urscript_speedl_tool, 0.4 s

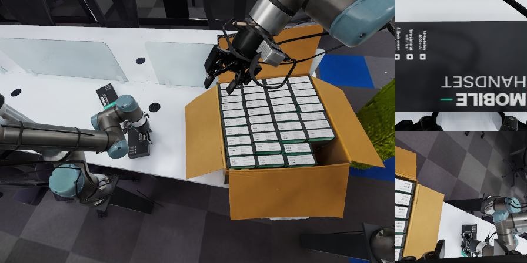R 19 375 343, -54 82 -17, -80 -57 -17, 71. L -346 859 458, 0 100 0, -17 0 99, 71. Camera 879, -8 87 49, 100 10 0

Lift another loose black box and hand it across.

speedl(in_tool([0.000, 0.000, 0.000, 0.00, 0.00, 0.00]), a=5) # right
rq_move(47) # right
speedl(in_tool([0.054, -0.002, 0.001, 0.00, 0.00, 0.00]), a=5) # left
rq_move(46) # left
